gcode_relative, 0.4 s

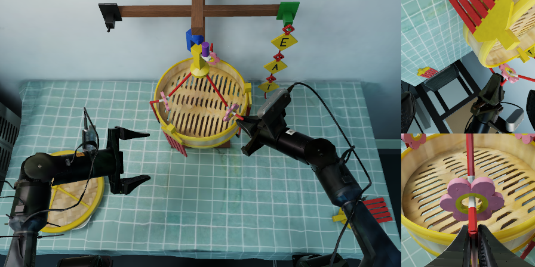R 338 -106 275, 60 64 -48, 73 -68 2, 6. L 238 131 298, 33 -77 -54, 83 -3 55, 94. Camera 0 -10 949, 41 1 -91, 0 -100 -1

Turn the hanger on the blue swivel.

T1 G91 G1 X20.5 Y-10.5 Z0.1 A0.0 B0.0 C3.1 S1.0
T2 G91 G1 X0.0 Y0.0 Z0.0 A0.0 B0.0 C0.0 S94.0
